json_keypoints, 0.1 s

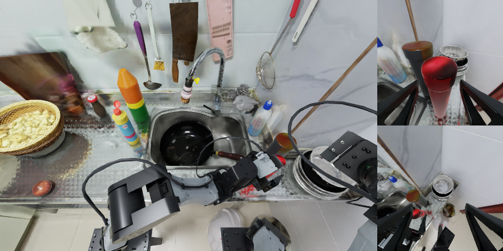R 128 -382 383, 48 -61 -64, -79 -62 0, 97. L 213 -304 164, 37 -91 -19, -92 -38 0, 78. Camera 2 -18 695, 60 1 -80, 0 -100 -2
{"right": {"points": [70.7, -309.1, 459.5, 174.0, -345.9, 383.4, 82.0, -417.9, 383.0]}, "left": {"points": [168.1, -195.4, 187.0, 167.5, -323.0, 163.8, 258.3, -285.6, 163.7]}}

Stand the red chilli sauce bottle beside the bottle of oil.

{"right": {"points": [70.9, -309.1, 459.6, 174.3, -345.6, 383.3, 81.6, -418.2, 383.1]}, "left": {"points": [170.7, -201.5, 175.4, 169.9, -328.4, 149.3, 260.4, -291.2, 149.1]}}
